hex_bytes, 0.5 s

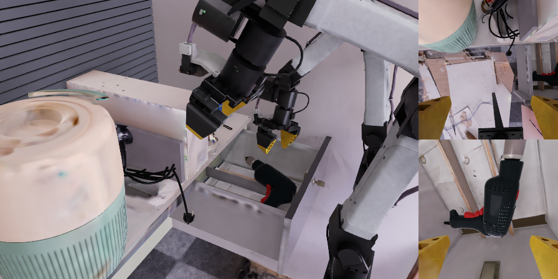R 210 588 945, -16 98 -15, 73 21 65, 94. L 7 277 537, -40 89 23, 51 0 86, 94. Camera 591, 0 51 86, 100 0 0

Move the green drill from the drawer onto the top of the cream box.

7FF84491F81A7AF835000800800800800800800000
